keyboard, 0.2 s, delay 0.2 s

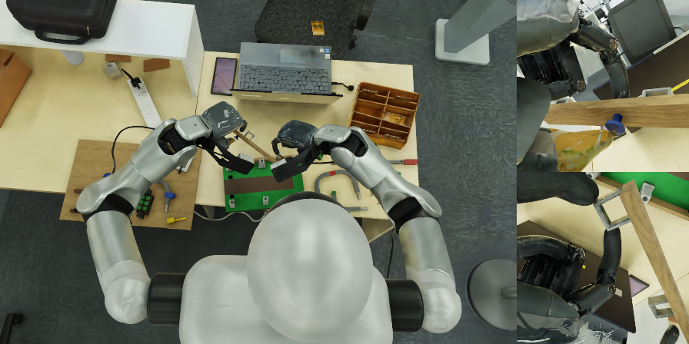R 67 1064 416, -29 94 -15, -79 -14 60, 22, tips 28 111 125, 18 140 134, 2 107 74, -19 110 78, -39 109 74. L -62 1040 469, 6 99 13, -61 14 -78, 28, tips 55 -112 115, 58 -147 129, 28 -105 67, 7 -114 72, -12 -119 68. Camera 1323, 0 94 33, 100 0 0

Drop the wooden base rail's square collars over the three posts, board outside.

R> x22 L> f1 x8 index -1 3 0
